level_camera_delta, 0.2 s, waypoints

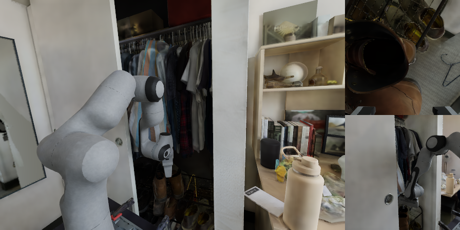R -66 533 868, -2 99 15, 10 16 -98, 51. Camera 490, -1 17 99, 100 6 0

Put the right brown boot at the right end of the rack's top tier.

R511502499500497499501
